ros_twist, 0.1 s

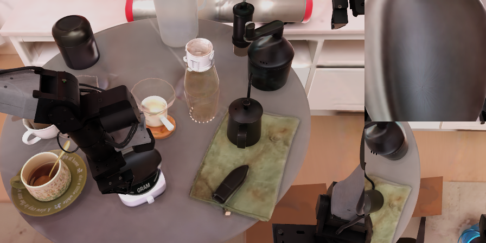R 276 -437 304, 46 3 -89, 3 -100 -2, 98. L 124 21 56, 7 -14 -99, -88 -47 0, 98. Camera -254 -202 684, 63 12 -77, 8 -99 -9

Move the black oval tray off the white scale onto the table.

right_twist: {linear: {x: 0.000, y: 0.000, z: 0.000}, angular: {x: 0.00, y: 0.00, z: 0.00}}
right_gripper: {position: 0.098}
left_twist: {linear: {x: 0.000, y: 0.000, z: 0.000}, angular: {x: 0.00, y: 0.00, z: 0.00}}
left_gripper: {position: 0.068}
